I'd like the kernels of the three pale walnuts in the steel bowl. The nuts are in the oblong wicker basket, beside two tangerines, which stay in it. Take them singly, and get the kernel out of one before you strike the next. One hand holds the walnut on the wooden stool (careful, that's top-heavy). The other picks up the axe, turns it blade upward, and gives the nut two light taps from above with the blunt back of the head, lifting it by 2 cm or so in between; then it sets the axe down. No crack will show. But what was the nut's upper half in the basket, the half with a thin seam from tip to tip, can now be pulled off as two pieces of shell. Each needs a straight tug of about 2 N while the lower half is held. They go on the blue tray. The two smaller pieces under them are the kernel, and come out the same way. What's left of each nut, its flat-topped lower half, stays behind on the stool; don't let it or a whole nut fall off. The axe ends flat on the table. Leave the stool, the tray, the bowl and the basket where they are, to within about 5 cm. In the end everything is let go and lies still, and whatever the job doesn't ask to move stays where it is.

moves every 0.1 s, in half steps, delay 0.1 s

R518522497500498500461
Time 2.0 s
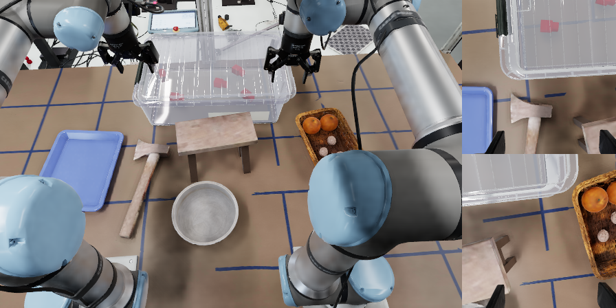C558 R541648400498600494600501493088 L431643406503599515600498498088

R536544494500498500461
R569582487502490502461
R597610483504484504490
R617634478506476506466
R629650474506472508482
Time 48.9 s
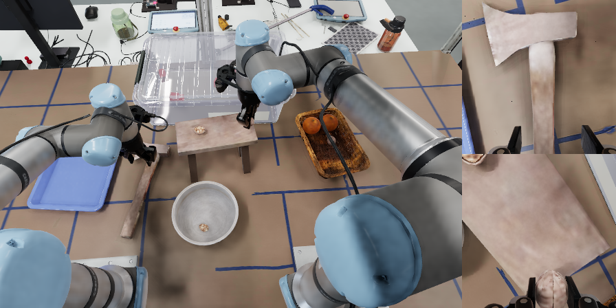C558 R510673383500600499542501591032 L423703364500600500599500483060

R340512494500484500490 L494500506
R384530496502490500490 L496500502
R422542496
R454536500
R476524499
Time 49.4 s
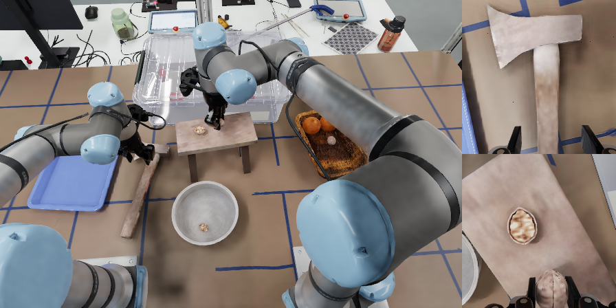C558 R489675383500600499534501594032 L422703365500600500599500483060

R488516497
R494508498
R496504498
hold
hold
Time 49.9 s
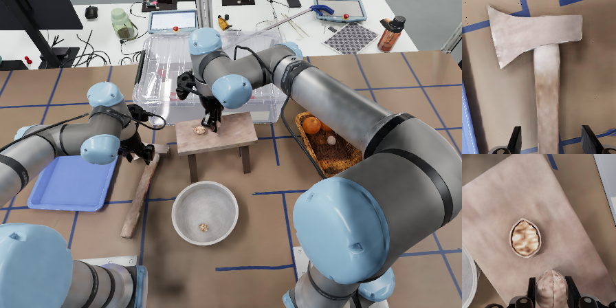C558 R487678383500600499534501594032 L422703365500600500599500483060

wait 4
R500510500 L502530502
R500522502 L502558502
R500526502 L502594502
R500528500 L502622502498498500500
R500522500 L502626500
R502514500 L502622500
R502508500498500500514 L502600498
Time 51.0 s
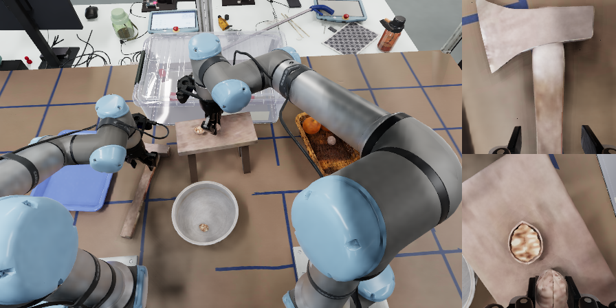C558 R487681383500600499534501594032 L422716365500600500599500484060

R502502500498500500512 L502580498
R502502500498500500512 L502560498
R502502500498500500512 L502546498
R500500500503502514512 L502532498
R498498502511502529500 L500520498
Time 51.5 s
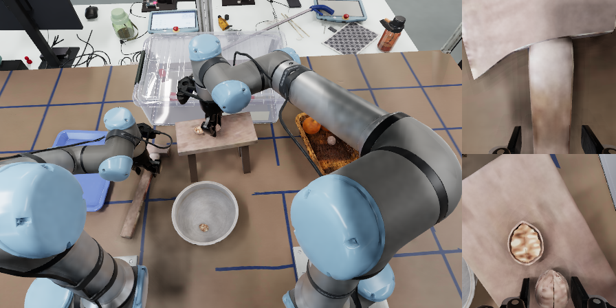C558 R487682383500600499533501594043 L422728365500600500599500484060

R498494502518502549500 L500512498
R496490502525500565500 L500506498
R496490502528500576500 L500504498500500500460
R496488502532500582500 L500502500500500500460
R496488502532500586500 L500502500500500500460
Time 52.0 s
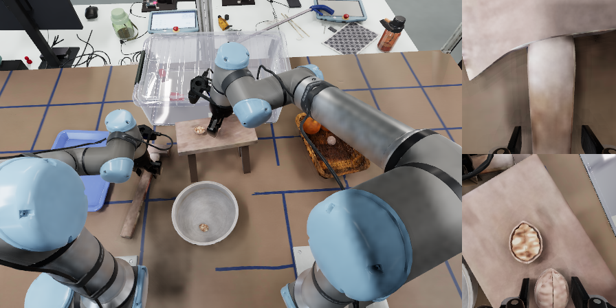C558 R486682383475596507534502594044 L422729365500600500599500484060

R498488502534500588500
R498488502534500588500 L500502500500500500460
R500488500534500588500 L500502500500500500461
R500490498532500584500 L500502500500500500461
R502492496530500580500 L500502500500500500461
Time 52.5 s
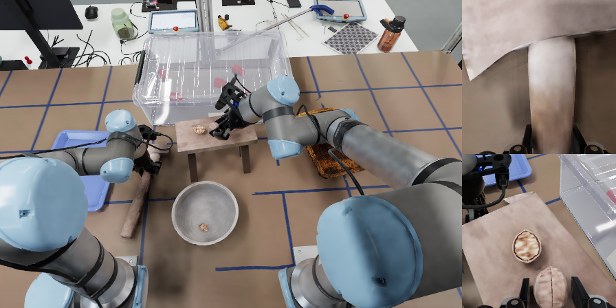C558 R485681384435573522534502594044 L422730365500600500599500484039

R502492496527498567500
R502494494523498559500
R502496494516498545500
R502496494512500535500
R502498496507500522500
